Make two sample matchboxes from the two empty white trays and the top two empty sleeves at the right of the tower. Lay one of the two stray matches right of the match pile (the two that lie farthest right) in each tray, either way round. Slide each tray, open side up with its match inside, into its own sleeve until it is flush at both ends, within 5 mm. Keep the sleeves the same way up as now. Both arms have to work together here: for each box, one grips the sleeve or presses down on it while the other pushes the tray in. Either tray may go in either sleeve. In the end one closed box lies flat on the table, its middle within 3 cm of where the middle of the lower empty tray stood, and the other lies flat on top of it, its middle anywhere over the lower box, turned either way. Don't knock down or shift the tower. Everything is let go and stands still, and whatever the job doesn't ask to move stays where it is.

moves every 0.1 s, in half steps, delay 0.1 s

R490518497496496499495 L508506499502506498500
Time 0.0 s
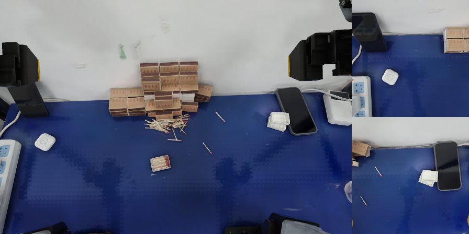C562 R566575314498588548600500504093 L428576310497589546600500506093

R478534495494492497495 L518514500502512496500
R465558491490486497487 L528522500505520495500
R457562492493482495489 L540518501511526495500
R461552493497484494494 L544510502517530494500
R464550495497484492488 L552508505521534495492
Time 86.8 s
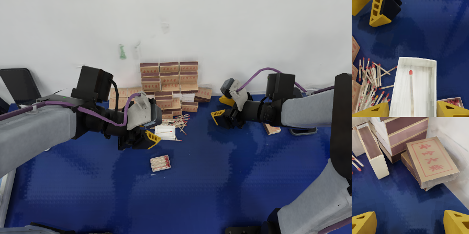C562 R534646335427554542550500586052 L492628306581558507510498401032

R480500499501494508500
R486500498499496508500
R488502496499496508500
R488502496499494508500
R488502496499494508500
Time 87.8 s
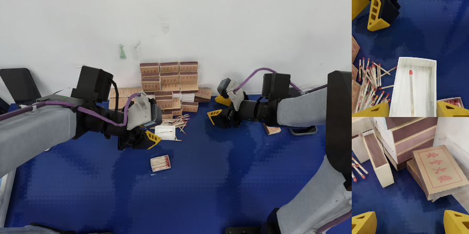C562 R531646336425552541548501588052 L492628306581558507510498401032

hold
R500502498
R501504496
R502504496
R502504496
R501504496
R501504496
R501504496
R503502510498510500500
R505498525498520500500
R507496539498532498500
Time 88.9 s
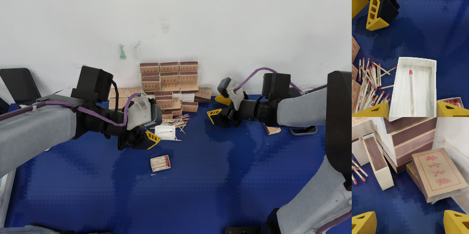C562 R531646336424550542549502587052 L492628306581558507510498401032

R510498548499538496500
R513498544501536496500
R513496544503530494500
R511498542503524494500
R510500534501518494500
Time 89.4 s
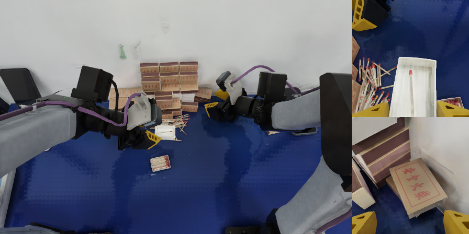C562 R530645342430550551561504579052 L492628306581558507510498401032

R505500527503512494500
R501496526505508495500
R497494526507506493500
R495494526507504493500
R492492527507502493500
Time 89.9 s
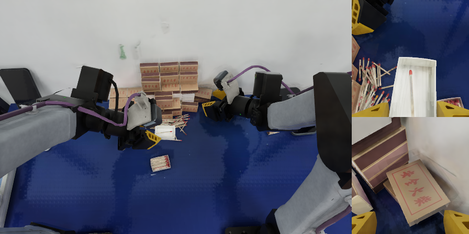C562 R528646342431551552563505578052 L492628306581558507510498401032

R496490530509504493500
R500490528507504493500
R507492525507506495500
R509492525507506495500
R509494523505506495500
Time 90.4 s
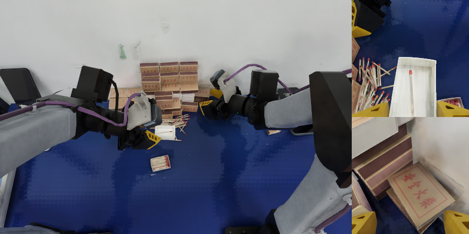C562 R526646343431551551561505579052 L492628306581558507510498401032

R509492523507506495500
R508492519507506495500
R505498511504504497500
R503498506
R501498504
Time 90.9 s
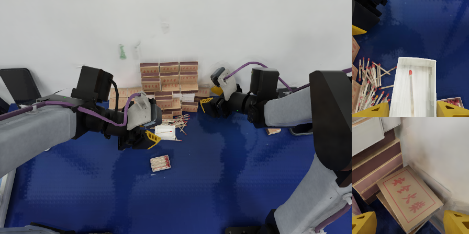C562 R527645345433551554563502577052 L492628306581558507510498401032

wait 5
R506500497498502500500
R513500496
R517500492498506500500
R521500491498506500500
R524500487498508500500
R528500485498508500500
R524500485498508500500
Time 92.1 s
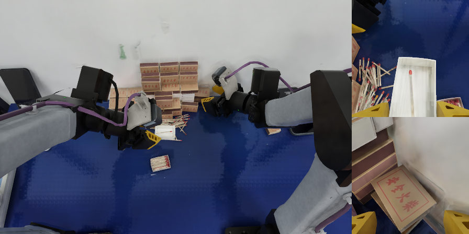C562 R529645346434551555565501576052 L492628306581558507510498401032

R518496486
R514494488
R511494489
R511492489
R511492489
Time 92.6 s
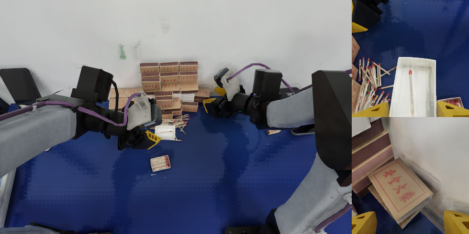C562 R530646345435552555566502575052 L492628306581558507510498401032

R509490491
R506488497
R502494498
hold
hold
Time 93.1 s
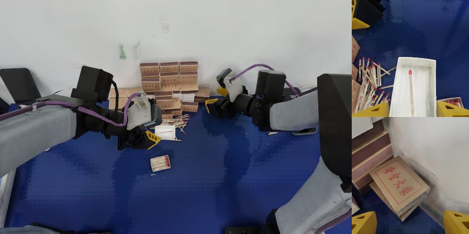C562 R531645344436552557567501574052 L492628306581558507510498401032

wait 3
R501502496498492500500
R499504490498484500500
R498506482498470500500
R493504477500458502500
R489502478499460504500
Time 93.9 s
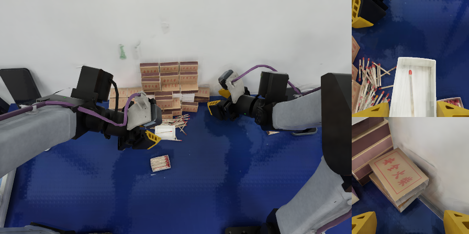C562 R533645343435553554564500577052 L492628306581558507510498401032

R484510470495458505500
R481522461491456505500
R481524461489458507500
R483524460489460507500
R483520456489460509500
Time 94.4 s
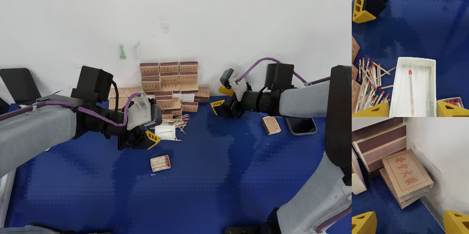C562 R534644342427553543548496587052 L492628306581558507510498401032

R483518462489468509500
R484514468489478511500
R483514472489484511500
R485512476489488511500
R486510482491490511500
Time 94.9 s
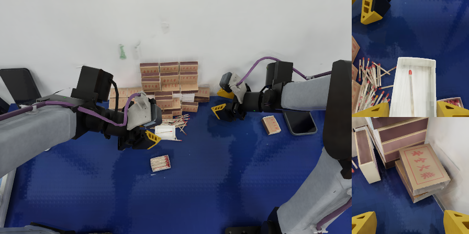C562 R534645340423554534538496592052 L492628306581558507510498401032

R486510484490490513500
R488508486491492511500
R491502489493496507500
R495498493
R498498498
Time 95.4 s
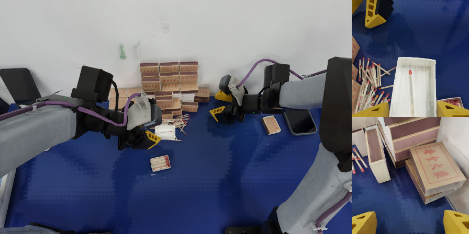C562 R532647338419551529534502594052 L492628306581558507510498401032

hold
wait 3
R494500501500498500500
R488500500500496500500
R484500500
R482502500500494500500
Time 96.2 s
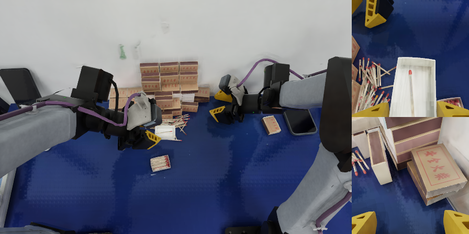C562 R532646338419551529534502594052 L492628306581558507510498401032

R478504497500494500500
R474504499500492500500
R480504497500494500500
R486504500
R490504499
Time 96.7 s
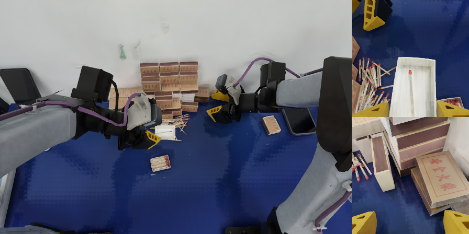C562 R529646338418551527532501595052 L492628306581558507510498401032

R492504499
R492504499
R492504499
R492504499
R494502499
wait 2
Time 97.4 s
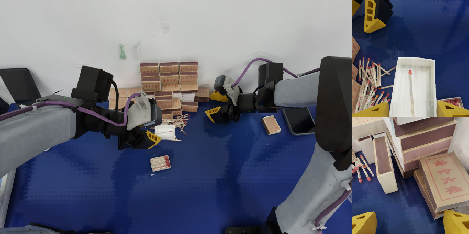C562 R528647337418551525531502595052 L492628306581558507510498401032

hold
R496500498
R493498493500498500500
R491498489
R490496487
R488496482500496500500
R486494480
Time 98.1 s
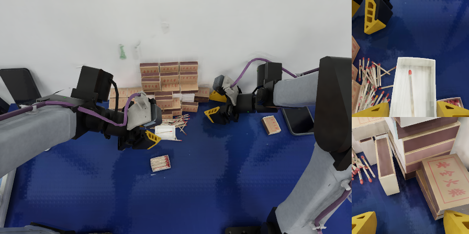C562 R527647337417551525530502595052 L492628306581558507510498401032

R486494480
R488494480
R490494481
R490494481
R490494481
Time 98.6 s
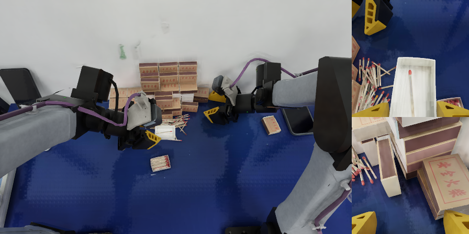C562 R527647337417551524529502596052 L492628306581558507510498401032

R492494485
R495494493
R498496500
hold
hold
